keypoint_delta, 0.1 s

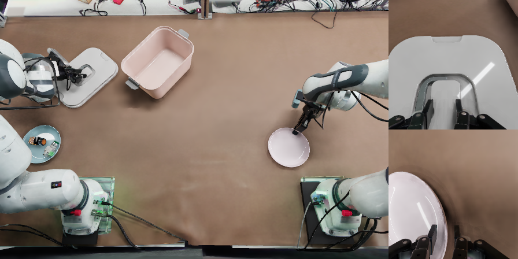R 450 1029 336, -23 88 -41, 45 47 76, 26. L -597 1022 644, 43 78 45, 74 -1 -68, 32. Camera 1051, -2 95 32, 100 2 0

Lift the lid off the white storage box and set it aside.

R500500500498498497502502504 L499502501487501510505500493
